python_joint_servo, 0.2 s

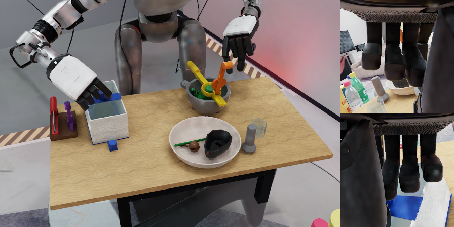R joints -7 -50 -49 26 18 -79 74, 87 -225 278, -37 50 -78, 83 56 -3, 20, tips 5 95 210, -10 161 199, -14 78 131, -32 79 122, -51 87 115. L joints 27 68 -24 -13 71 30 78, 72 184 284, 16 -26 -95, -53 79 -30, 46, tips -54 -86 193, -71 -182 185, -50 -79 119, -66 -78 108, -83 -83 96. Camera 949 -281 874, -76 22 -62, 28 96 0
right.servo_j([-0.126, -0.870, -0.849, 0.461, 0.314, -1.372, 1.290])
right.gripper.move(0.020)
right.move_thumb(0.005, 0.095, 0.210)
right.move_index(-0.010, 0.161, 0.199)
right.move_middle(-0.014, 0.078, 0.131)
right.move_ring(-0.032, 0.079, 0.122)
right.move_little(-0.051, 0.087, 0.115)
left.servo_j([0.477, 1.186, -0.412, -0.235, 1.231, 0.523, 1.358])
left.gripper.move(0.046)
left.move_thumb(-0.054, -0.086, 0.193)
left.move_index(-0.071, -0.182, 0.185)
left.move_middle(-0.050, -0.079, 0.119)
left.move_ring(-0.066, -0.078, 0.108)
left.move_little(-0.083, -0.083, 0.096)

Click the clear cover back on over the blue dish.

right.servo_j([-0.126, -0.873, -0.854, 0.467, 0.339, -1.384, 1.285])
right.gripper.move(0.000)
right.move_thumb(0.005, 0.094, 0.210)
right.move_index(-0.009, 0.160, 0.199)
left.gripper.move(0.054)
left.move_thumb(-0.055, -0.087, 0.193)
